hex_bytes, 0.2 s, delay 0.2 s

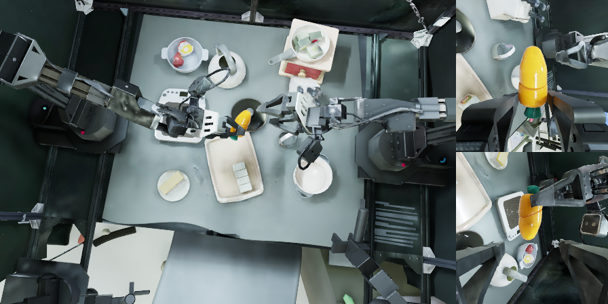R 104 777 249, -84 53 10, -51 -84 21, 62. L 30 815 217, 85 53 1, 52 -83 -20, 34. Camera 1056, 1 98 20, 100 -1 0

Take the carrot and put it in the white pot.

800800800800800800000800800800800800800ACC
